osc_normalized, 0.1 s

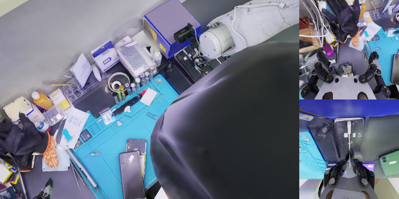R 377 -342 43, 20 -1 -98, -5 -100 0, 2. L 353 356 157, 78 -19 -59, -26 -97 -3, 120. Camera 159 64 906, 24 -19 -95, -63 -78 0

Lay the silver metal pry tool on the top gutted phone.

[-0.001, 0.000, -0.025, 0.000, 0.000, 0.000, 1.00, 0.000, 0.000, 0.000, 0.000, 0.000, 0.000, -1.00]
